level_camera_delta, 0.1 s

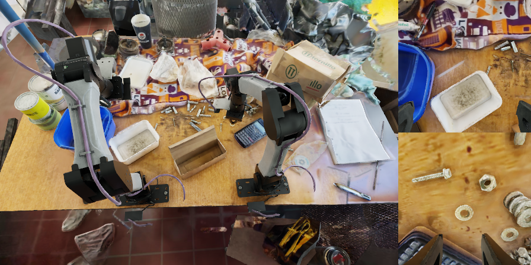R 149 820 487, 1 100 -2, 27 1 96, 33. L -280 581 440, -2 89 45, 100 -2 8, 90. Camera 874, 0 89 45, 100 0 0

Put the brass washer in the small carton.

R500531501501500500499
